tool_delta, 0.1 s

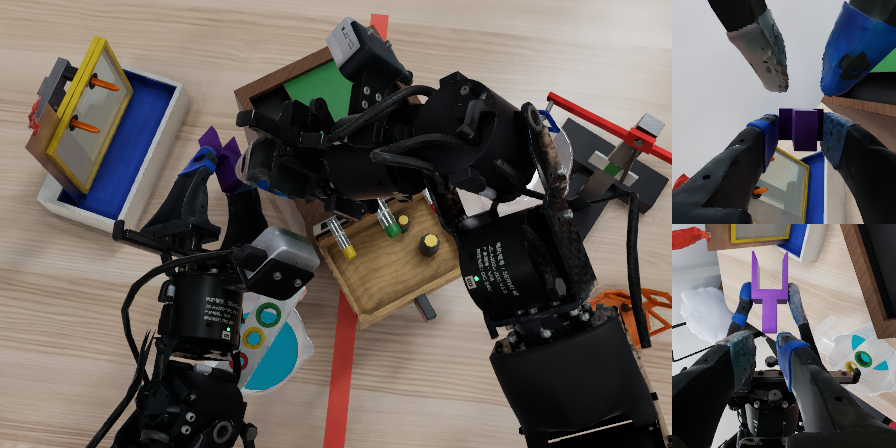R -61 582 215, -74 66 14, 66 75 -5, 13. L -90 611 235, 7 3 100, 65 76 -7, 25. Camera 818, 0 96 29, 100 0 0

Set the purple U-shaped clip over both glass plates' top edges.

R501499492499500500512 L503500500500501499494
